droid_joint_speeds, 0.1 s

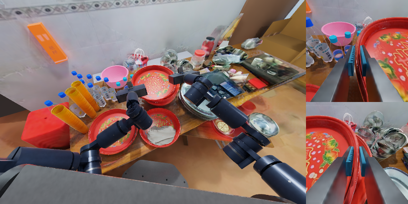R joints 150 -103 35 57 7 -53 -142, 756 -70 260, 80 33 -50, 40 -92 2, 10. L joints -101 -114 146 -89 67 89 -70, 636 210 237, 86 31 -41, 38 -92 11, 9. Torso joints 554. Base. Head 7 53. Camera 154 11 715, 61 7 -79, 12 -99 0

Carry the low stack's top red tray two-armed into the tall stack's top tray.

[0.00, 0.04, 0.03, -0.07, 0.02, 0.02, 0.03, 1.00, -0.11, -0.06, -0.05, 0.20, -0.09, -0.08, -0.03, 1.00, 0.000, 0.000, 0.000, 0.00, 0.00, 0.00]
